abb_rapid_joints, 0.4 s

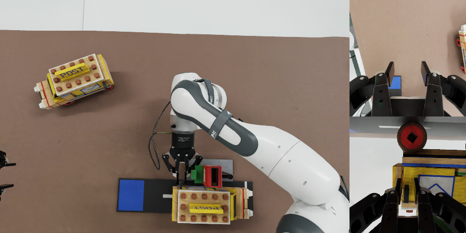R joints 6 58 34 -67 19 60 45, 357 -29 108, -97 3 -26, -3 -100 -3, 22. L joints 7 -32 -8 -132 -4 102 -85, 392 410 291, 0 0 -100, 100 -1 0, 48. Camera 450 10 878, 15 -2 -99, 0 -100 2
T_ROB_R: MoveAbsJ [6.4,58.4,34.4,-67.4,19.0,60.3,44.8], vmax, fine, tool0;
T_ROB_R: g_MoveTo 22.1;
T_ROB_L: MoveAbsJ [7.0,-31.8,-8.2,-132.1,-4.5,101.7,-85.0], vmax, fine, tool0;
T_ROB_L: g_MoveTo 48.5;

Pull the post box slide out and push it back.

T_ROB_R: MoveAbsJ [6.4,58.1,34.6,-67.3,19.4,60.2,45.6], vmax, fine, tool0;
T_ROB_R: g_MoveTo 22.3;
T_ROB_L: g_MoveTo 48.6;
